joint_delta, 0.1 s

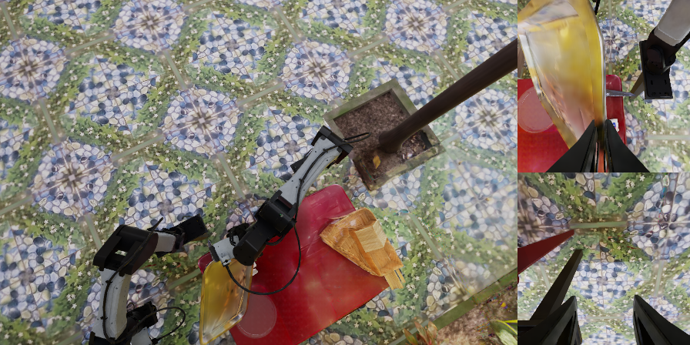R joints -42 88 65 -68 0 -40, 190 -484 116, -1 1 -100, -4 -100 -1, 49. L joints -67 100 101 -50 11 20, 150 -134 275, 7 -66 -74, -100 -1 -9, 8. Camera 141 -37 1116, -19 10 -98, 47 88 0

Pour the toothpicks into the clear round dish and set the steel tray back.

R500500500500500500499 L531553597404555464492
